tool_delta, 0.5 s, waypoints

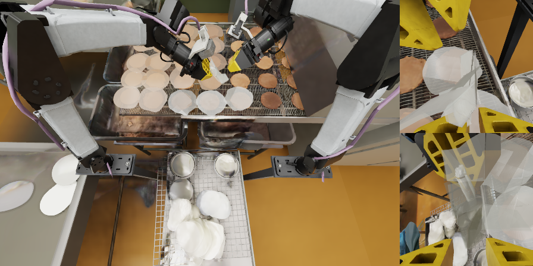R 107 366 377, -76 53 -37, 6 63 78, 24. L 31 386 370, 82 54 -20, -23 -2 -97, 7. Camera 926, 0 93 36, 100 0 0

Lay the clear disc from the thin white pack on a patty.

R499507518498490486501 L500500500500500500497
